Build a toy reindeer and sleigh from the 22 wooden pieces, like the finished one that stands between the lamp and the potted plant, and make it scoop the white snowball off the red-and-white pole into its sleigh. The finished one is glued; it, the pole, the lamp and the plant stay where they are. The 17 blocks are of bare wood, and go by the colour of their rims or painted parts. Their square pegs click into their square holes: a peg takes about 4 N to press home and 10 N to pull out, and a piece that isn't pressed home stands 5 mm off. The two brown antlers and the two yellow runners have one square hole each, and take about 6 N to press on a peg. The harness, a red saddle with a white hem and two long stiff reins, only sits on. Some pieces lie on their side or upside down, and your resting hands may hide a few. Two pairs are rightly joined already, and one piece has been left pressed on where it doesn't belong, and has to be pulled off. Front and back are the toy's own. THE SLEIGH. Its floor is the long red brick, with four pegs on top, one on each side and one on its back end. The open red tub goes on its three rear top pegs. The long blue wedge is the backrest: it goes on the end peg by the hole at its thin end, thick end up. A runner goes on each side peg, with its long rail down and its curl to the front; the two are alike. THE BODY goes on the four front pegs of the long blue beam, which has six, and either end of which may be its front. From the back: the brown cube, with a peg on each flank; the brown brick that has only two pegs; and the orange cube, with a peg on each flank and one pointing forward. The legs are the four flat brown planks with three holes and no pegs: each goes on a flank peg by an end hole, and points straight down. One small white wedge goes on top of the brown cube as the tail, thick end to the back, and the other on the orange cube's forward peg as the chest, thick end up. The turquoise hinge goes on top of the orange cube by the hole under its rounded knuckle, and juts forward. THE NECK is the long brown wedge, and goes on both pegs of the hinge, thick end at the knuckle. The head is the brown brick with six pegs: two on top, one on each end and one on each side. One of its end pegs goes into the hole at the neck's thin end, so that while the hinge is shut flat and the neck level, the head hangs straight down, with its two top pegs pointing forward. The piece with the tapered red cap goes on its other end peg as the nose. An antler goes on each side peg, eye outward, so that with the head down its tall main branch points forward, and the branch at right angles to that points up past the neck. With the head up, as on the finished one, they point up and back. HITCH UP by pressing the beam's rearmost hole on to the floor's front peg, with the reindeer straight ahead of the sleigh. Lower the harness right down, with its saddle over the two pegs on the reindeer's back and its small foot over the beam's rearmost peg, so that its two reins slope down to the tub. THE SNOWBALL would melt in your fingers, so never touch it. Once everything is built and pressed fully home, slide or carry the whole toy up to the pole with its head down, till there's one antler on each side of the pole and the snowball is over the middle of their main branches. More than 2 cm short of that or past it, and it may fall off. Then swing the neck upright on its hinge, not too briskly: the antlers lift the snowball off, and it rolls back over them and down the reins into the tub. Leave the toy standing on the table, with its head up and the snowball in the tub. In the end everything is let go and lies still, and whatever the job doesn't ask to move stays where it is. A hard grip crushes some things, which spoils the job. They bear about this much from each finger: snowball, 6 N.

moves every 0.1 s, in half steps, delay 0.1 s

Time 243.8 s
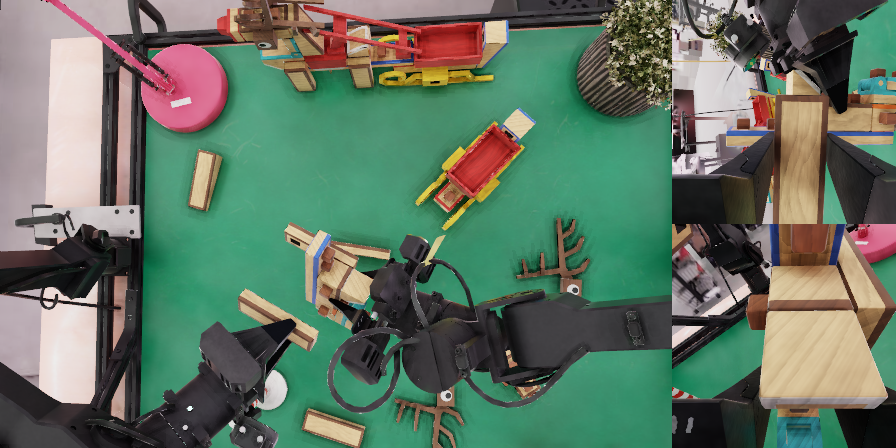C583 R484663232411543514536547581031 L473645223563554556474583450031

R496498480471504508490 L518544536
R498500490485502505490 L511518524
R500498497494500503490 L503506508
hold
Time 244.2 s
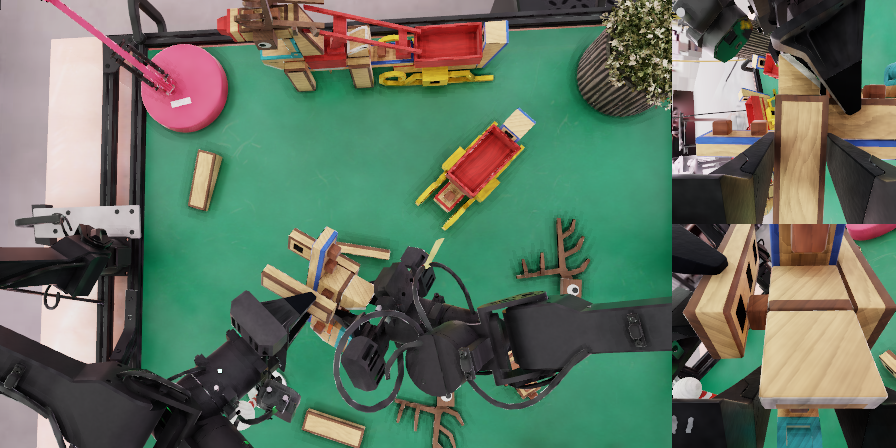C583 R484663229409541510535560572031 L476652229564554556474583450031

hold
hold
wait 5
L499502499497500500490
L497502500
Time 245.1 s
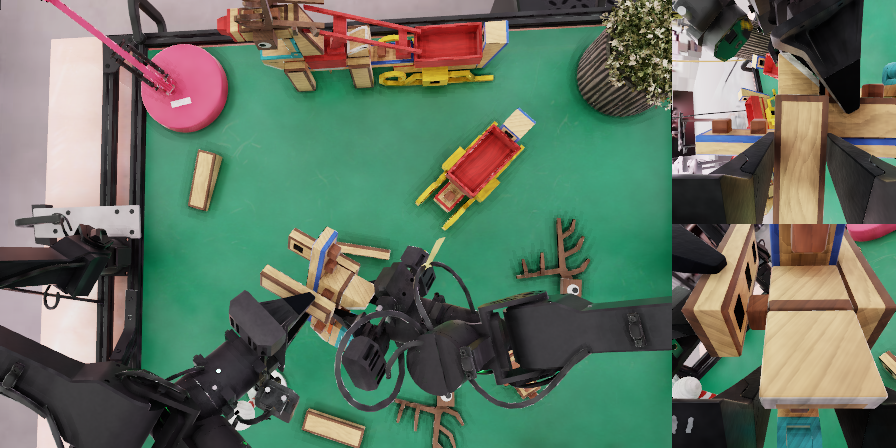C583 R484663229409541510535560572031 L476652229564554555474582450031

L499504501
L500504506
L503502506
L503502506
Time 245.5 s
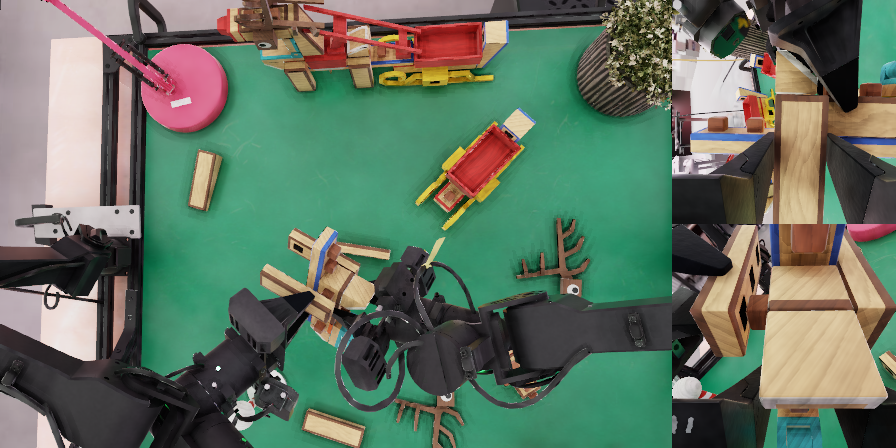C583 R484663229409541510535560572031 L476653229564554555474582449031

L503504506
L503506506
L503504506
L503506506
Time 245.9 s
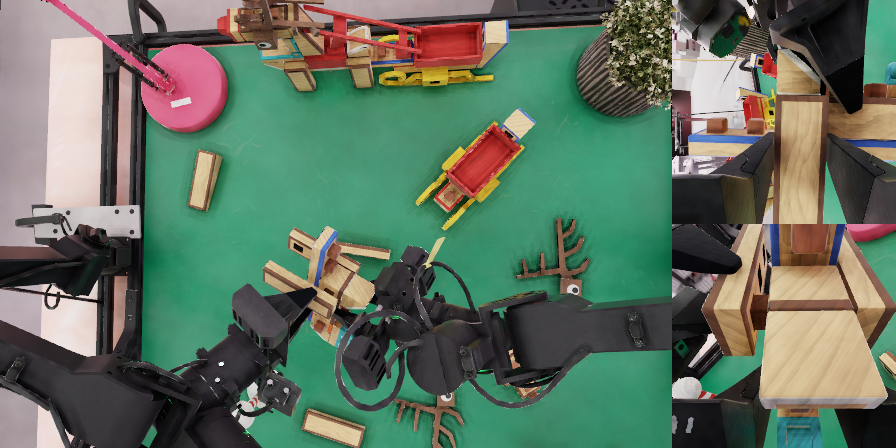C583 R484663229409541510535560572031 L476653230564554555475582449031

L503508508
L502506510500502500490
L502506507
L503508508
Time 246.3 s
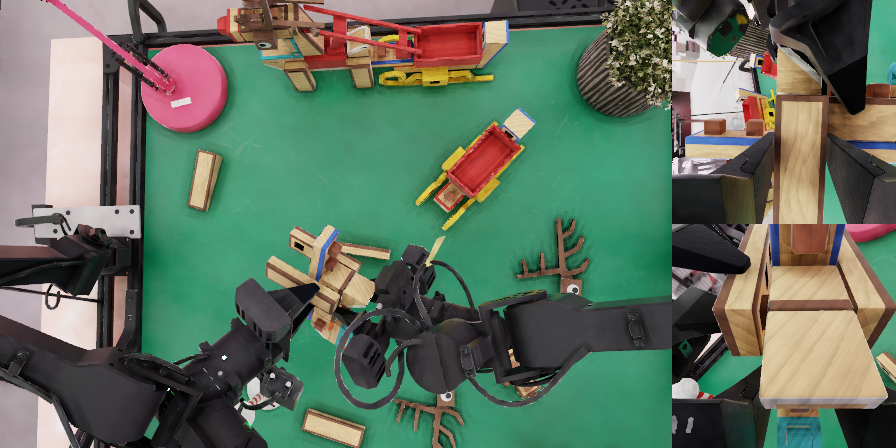C583 R484663229409541511536560572031 L477654231565554554474582449031

L503508508
L502508510
L502508510
L502508510
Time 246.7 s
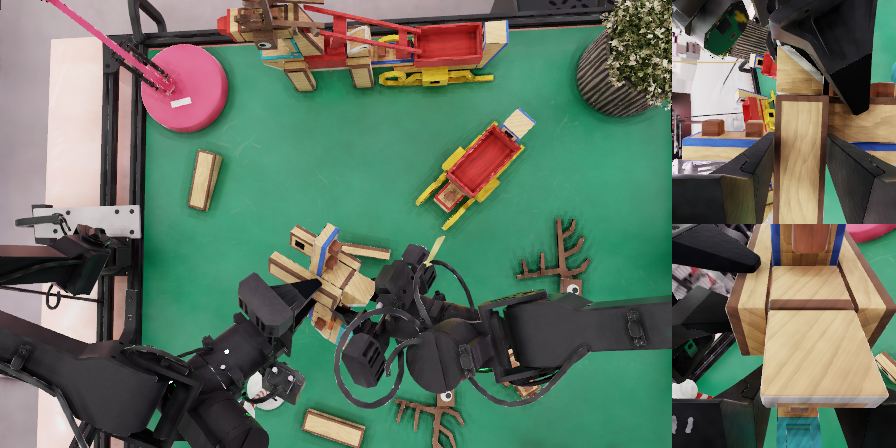C583 R484663230410541511536560572031 L477655233565554554474582449031

R498498496 L502510510
R500498494 L500500500
R500496494 L500500500
R498494493
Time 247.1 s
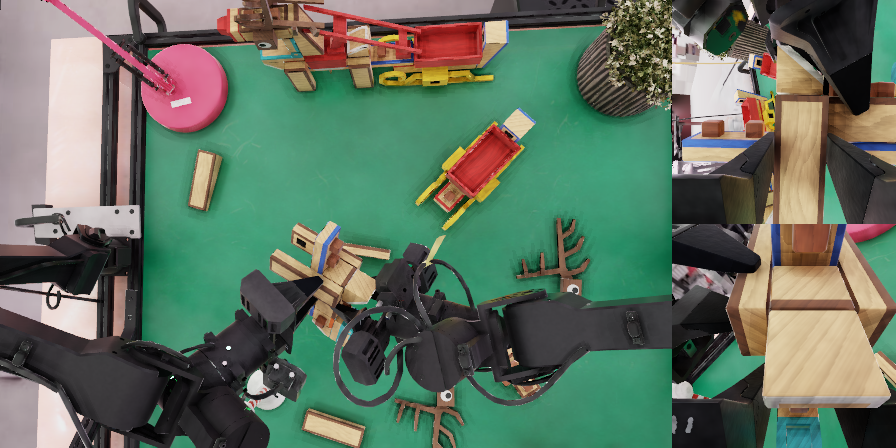C583 R484664230410542512537560571031 L478656233565554553474582449031

L499504504
R498496496 L497502500
R498498496 L497500500
R498498496
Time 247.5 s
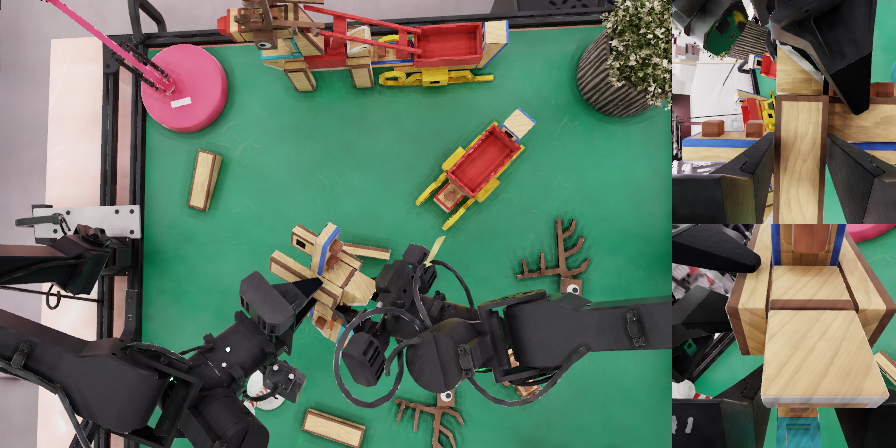C583 R484664230410542511537560571031 L478655233565554553474582449031

L497496494
L497492489499498499490
L498490487
R502502504 L500492489499498501490
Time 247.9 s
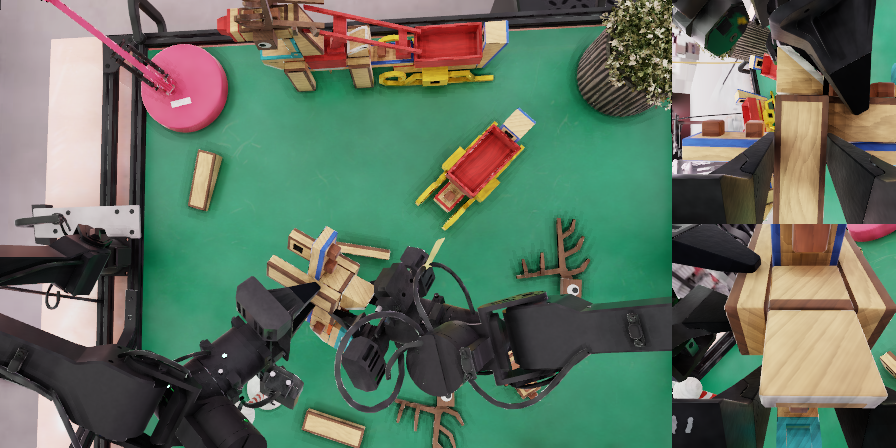C583 R484663228409540510534560572031 L477654231565554554475582448031

R502504504 L500496494
R502506504 L500498497
R502506504
R502506504
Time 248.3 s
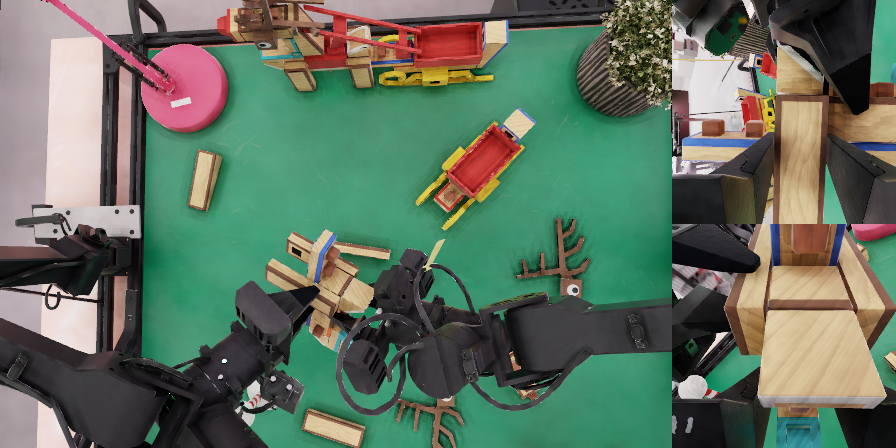C583 R483662228409540509533561572031 L477654230564555554474581448031

R502502504
R502502504
R502504504
hold
R502504504
R502504504 L500500497500500500514
R501504501 L500500497500500500514
L499500499500500500511
hold
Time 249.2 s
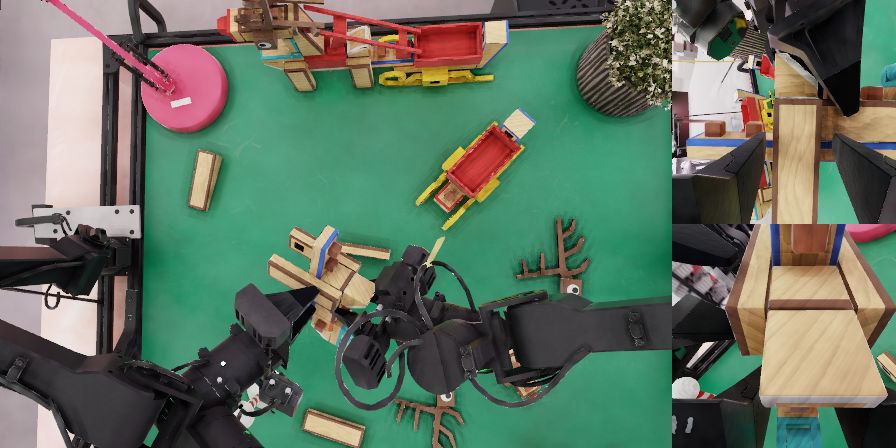C583 R484663229409541510535560572031 L477654230564555554474581448043

R499496499
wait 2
L484484485
L466468469
L468470432485500505506
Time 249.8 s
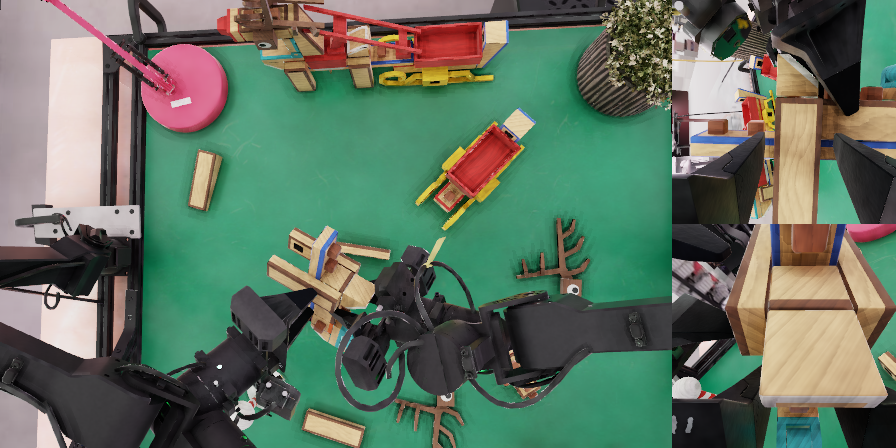C583 R484663229409541510535560572031 L475652228564555554475581448043

L475482406468500511506
L494516386448498517500
L508548379440496523500
L518568378437492526500
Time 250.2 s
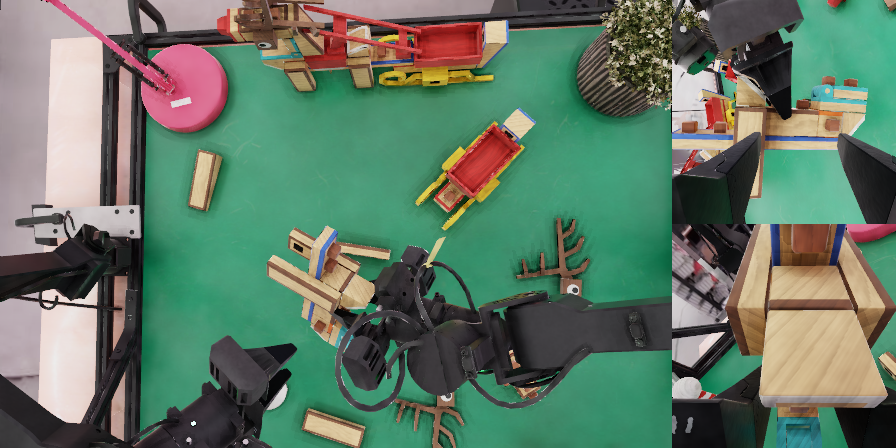C583 R484663229409541510535560572031 L471651208558572539469563429049

L517572379440490529500
L519578389446488529500
L520584393452490529500
L524596410461492524500
